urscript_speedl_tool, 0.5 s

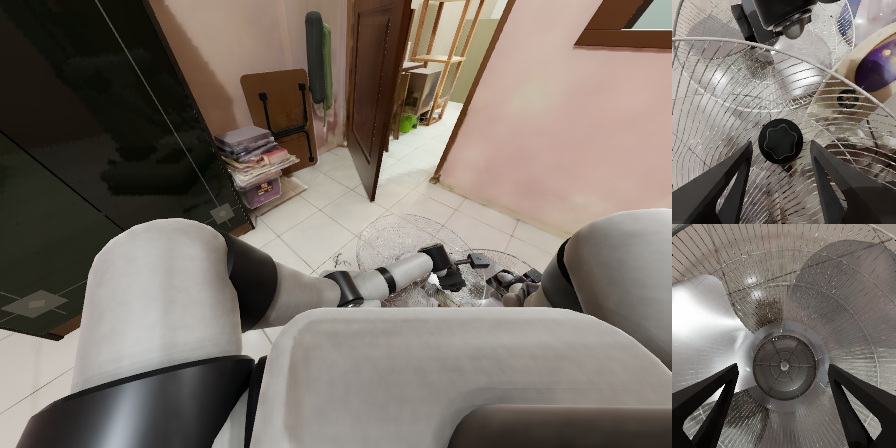R 671 722 310, 57 78 25, 40 0 -91, 89. L 403 601 303, 61 79 -5, -9 0 -100, 57. Base. Camera 794, 0 73 69, 100 0 0

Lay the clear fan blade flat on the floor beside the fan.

speedl(in_tool([-0.005, -0.003, 0.029, 0.00, 0.01, 0.00]), a=5) # right
rq_move(2) # right
speedl(in_tool([-0.008, -0.002, 0.027, 0.00, 0.00, 0.00]), a=5) # left
rq_move(96) # left
set_base([0.000, 0.000, 0.000])
